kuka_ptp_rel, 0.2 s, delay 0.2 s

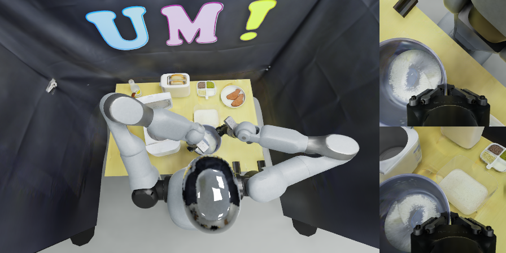R joints 43 23 -95 138 111 -39 33, 348 -128 221, 36 32 -87, 67 -74 0, 7. L joints 114 80 -78 -129 -64 27 34, 221 16 218, -5 -4 -100, -67 74 0, 7. Camera 12 42 1250, 33 0 -94, -3 -100 -1

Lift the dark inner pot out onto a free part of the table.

R: PTP_REL {A1 -1.62, A2 0.75, A3 -0.74, A4 -0.65, A5 -1.67, A6 1.53, A7 -0.06}
R: GRIP(0.0)
L: PTP_REL {A1 1.80, A2 0.79, A3 0.88, A4 0.31, A5 0.44, A6 0.31, A7 -1.76}
L: GRIP(0.0)
